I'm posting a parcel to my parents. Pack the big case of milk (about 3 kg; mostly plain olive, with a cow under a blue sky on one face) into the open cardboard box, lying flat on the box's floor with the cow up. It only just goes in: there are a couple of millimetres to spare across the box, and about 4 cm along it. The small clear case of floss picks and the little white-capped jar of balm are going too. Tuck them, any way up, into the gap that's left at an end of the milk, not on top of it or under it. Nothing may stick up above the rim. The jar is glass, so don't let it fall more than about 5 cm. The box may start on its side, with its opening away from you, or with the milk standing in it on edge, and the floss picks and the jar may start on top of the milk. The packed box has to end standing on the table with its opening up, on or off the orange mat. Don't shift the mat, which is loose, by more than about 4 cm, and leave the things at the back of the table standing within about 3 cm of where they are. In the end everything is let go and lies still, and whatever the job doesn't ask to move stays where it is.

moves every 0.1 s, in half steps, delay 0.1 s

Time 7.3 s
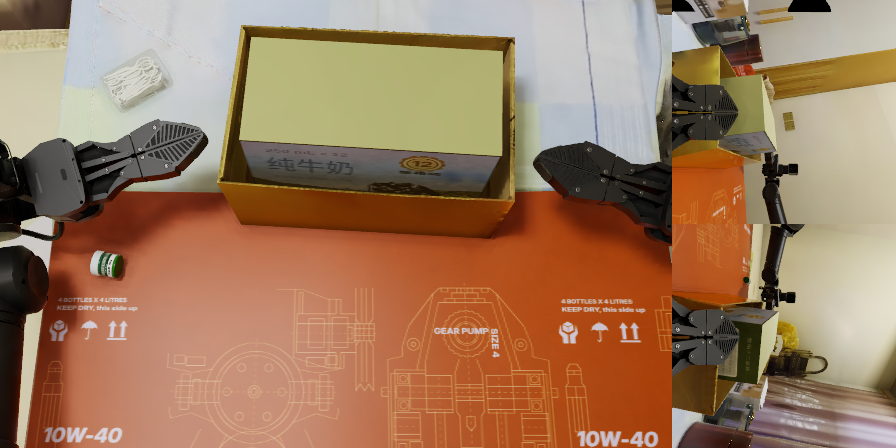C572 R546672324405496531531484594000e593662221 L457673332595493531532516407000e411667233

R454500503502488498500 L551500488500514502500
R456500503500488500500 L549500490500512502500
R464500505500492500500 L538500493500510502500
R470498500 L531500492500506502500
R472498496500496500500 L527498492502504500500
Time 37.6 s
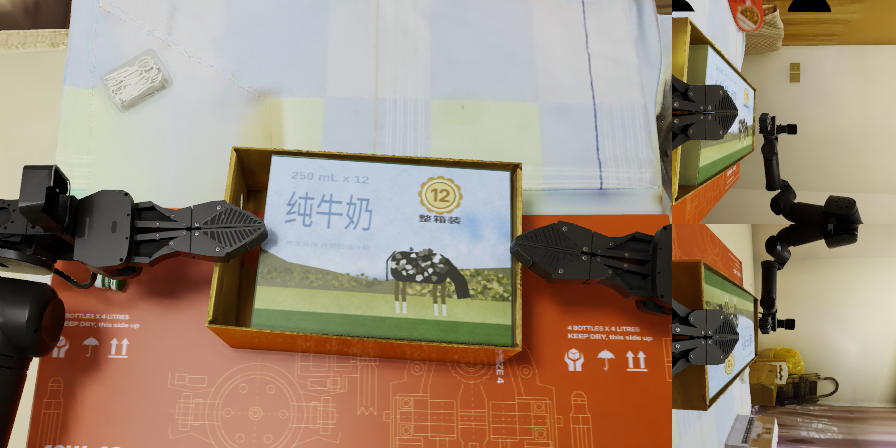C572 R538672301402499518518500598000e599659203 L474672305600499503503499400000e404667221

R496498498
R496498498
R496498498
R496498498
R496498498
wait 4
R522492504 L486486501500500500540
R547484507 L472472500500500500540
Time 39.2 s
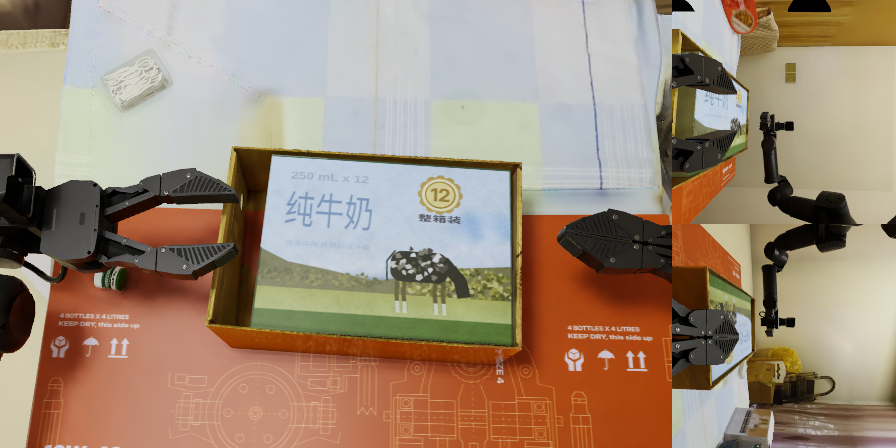C572 R550667302401498517517501599000e603656205 L469665305600498503503500400051e400665220

R543486509e529476508
R532492506
R524494504
R523492506
R520494505
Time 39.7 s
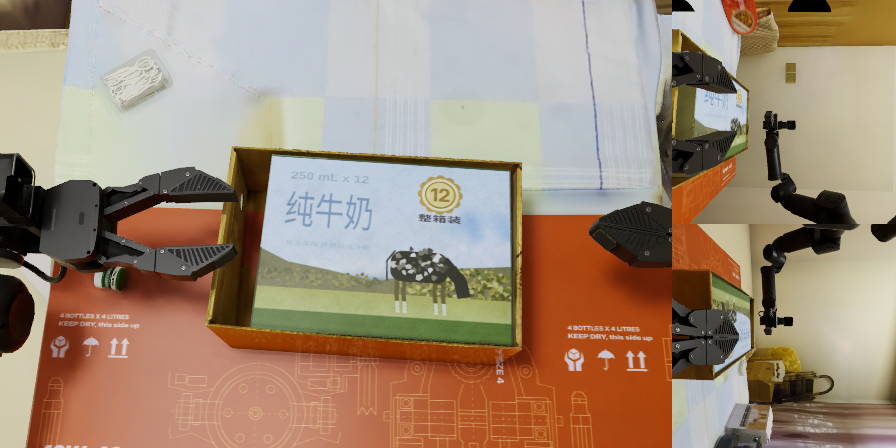C572 R557664303401498517517501599000e607652207 L469665305600499503503500400052e400665220

R520494505e518482505 Le490494499
R520494505e522478504 Le488494499
R518498503
R512500501
R506500500
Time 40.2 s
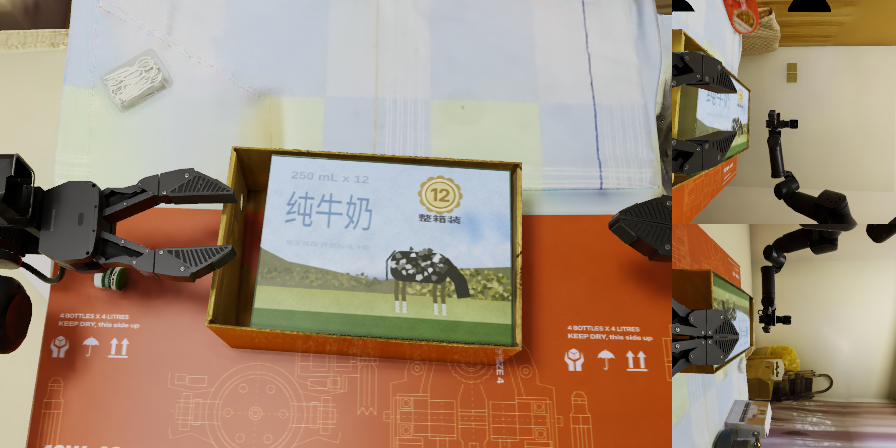C572 R561663304401498517517500599000e610649208 L468666305600499503503499400052e399664220

hold
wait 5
L494504498498498502500e494498496
L478516498495496510500e481490487
L453532493491494521500e462476477
L429546489488490531500e444462468
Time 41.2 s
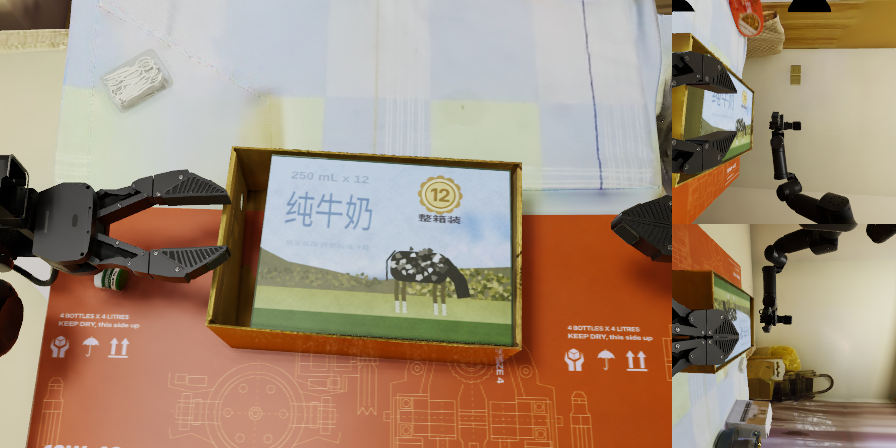C572 R561663304401499517517500599000e610649208 L465668305600504505505498400052e395662219

L411556484485488539500e431446461
L398560479483488547500e423430461
L388558476482490555500e419412468
L384552472483494563500e420396478
L388542472485498567500e425382489
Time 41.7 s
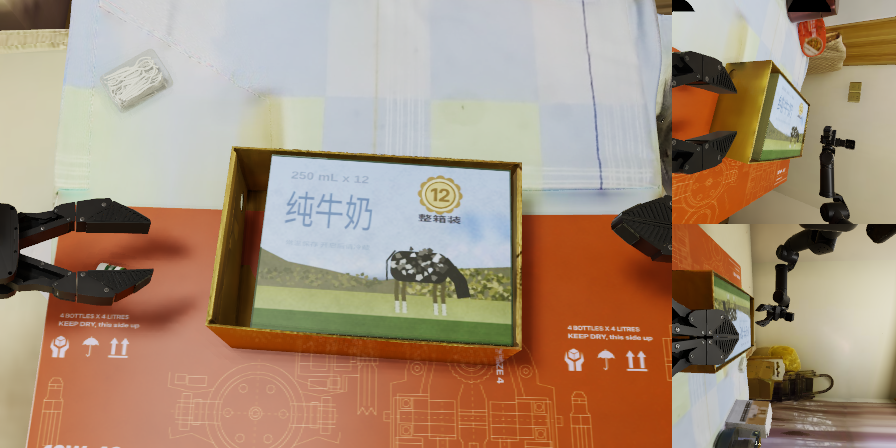C572 R562663304401499517517500599000e610649208 L441681301589544511518489402052e378645212

L396532475487502569500e436374507
L410522480491508569500e450370526
L431514485493516567500e465372545
L451510492497522562500e480378562
L474506500498524558500e495390573
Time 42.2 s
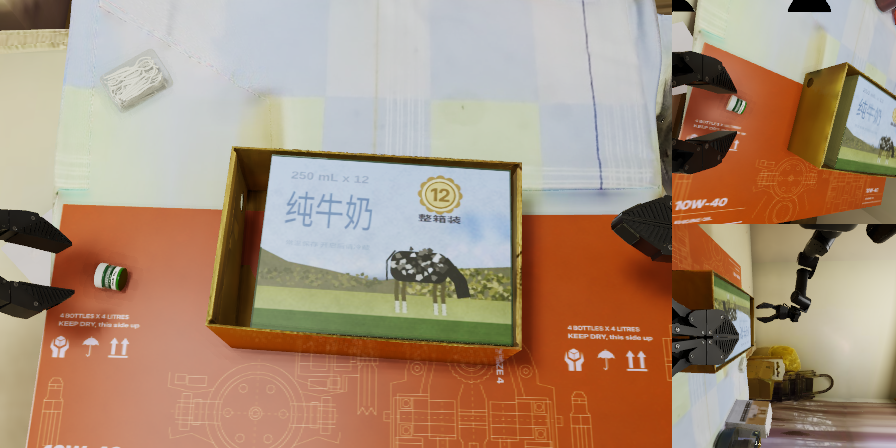C572 R562663304401499517517500599000e610649208 L417687298548588503519493402052e365614217

L496506502500528552500e510406583
L518508503501532544500e520424587
L526510502503532538500e528440582
L536512501504530530500e531458574
L538512499504526522500e529472562
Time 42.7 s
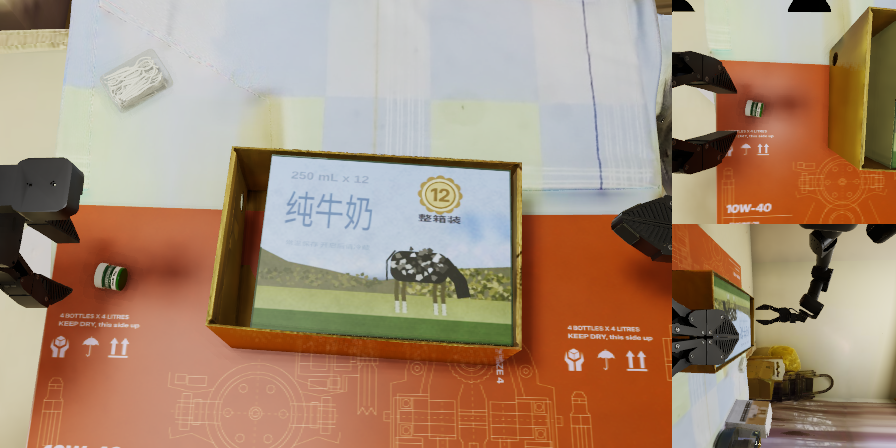C572 R562663304401499517517500599000e610649208 L418689300509600499496499400052e368594237

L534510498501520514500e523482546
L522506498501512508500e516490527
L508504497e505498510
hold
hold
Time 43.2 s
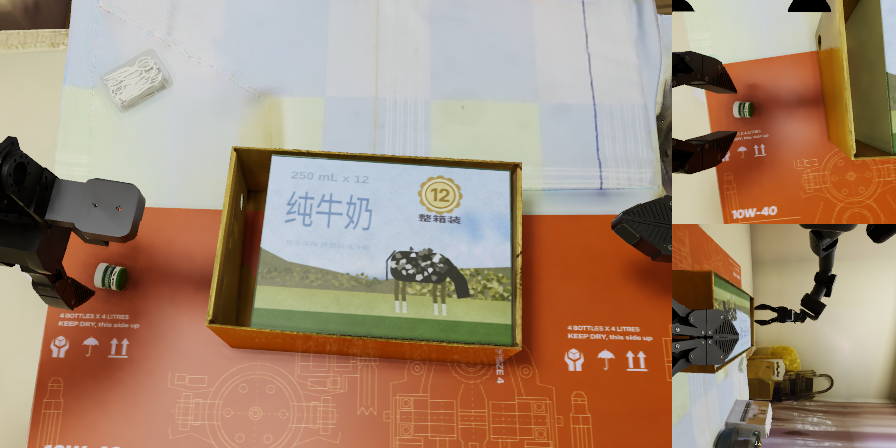C572 R562663304401499517517500599000e610649208 L424690300500600499484499401052e372590246

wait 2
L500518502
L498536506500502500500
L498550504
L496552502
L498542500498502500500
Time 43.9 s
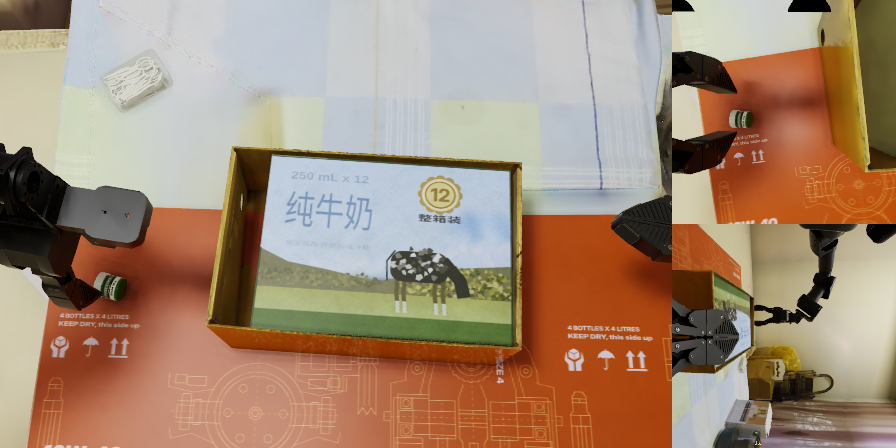C572 R562663304401499517517500599000e610649208 L423697301500600500483500401052e374591248

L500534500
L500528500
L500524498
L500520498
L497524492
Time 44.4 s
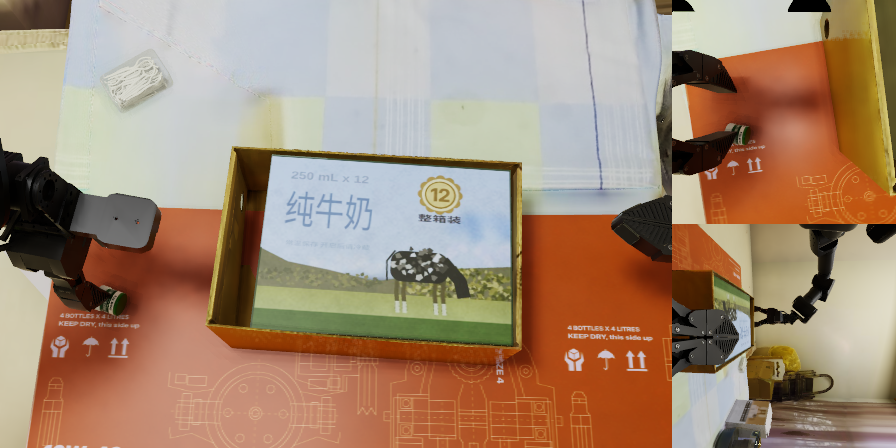C572 R562663304401499517517500599000e610649208 L424703303500600501482501402054e375593251

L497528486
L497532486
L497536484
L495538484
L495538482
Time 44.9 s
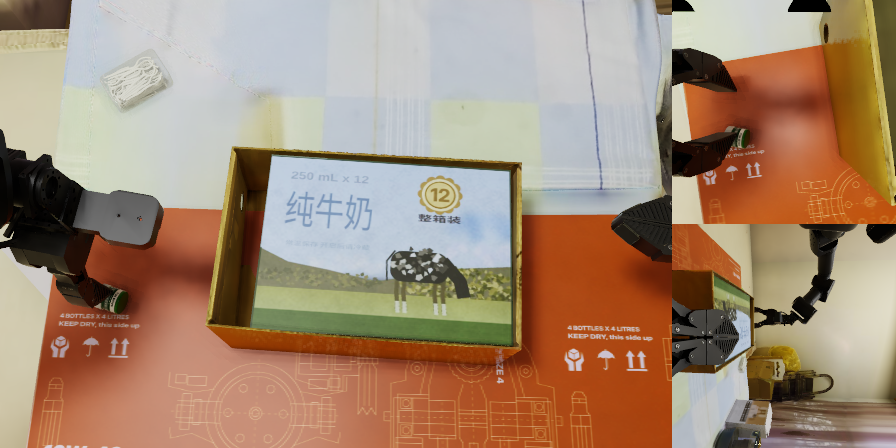C572 R562663304401499517517500599000e610649208 L424702303500600501482501402055e376593252

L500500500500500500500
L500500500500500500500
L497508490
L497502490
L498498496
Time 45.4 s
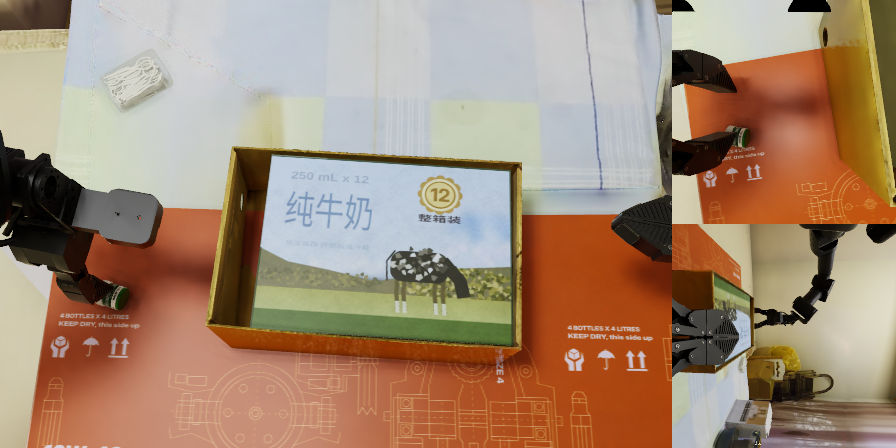C572 R562663304401499517517500599000e610649208 L424703304500600503481503402054e375593252

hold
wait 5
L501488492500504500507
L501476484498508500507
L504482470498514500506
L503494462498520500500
